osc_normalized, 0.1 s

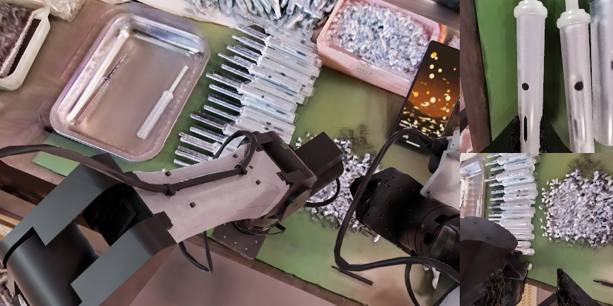R 347 -81 188, 40 56 -73, 8 -81 -58, 40. L 292 63 13, 0 22 -98, 100 -2 -1, 14. Camera 74 -32 813, 36 18 -91, 44 -90 0

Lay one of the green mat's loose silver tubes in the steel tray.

[0.000, 0.000, 0.000, 0.000, 0.000, 0.000, 0.15, 0.026, -0.011, 0.094, -0.040, -0.067, -0.007, 1.00]
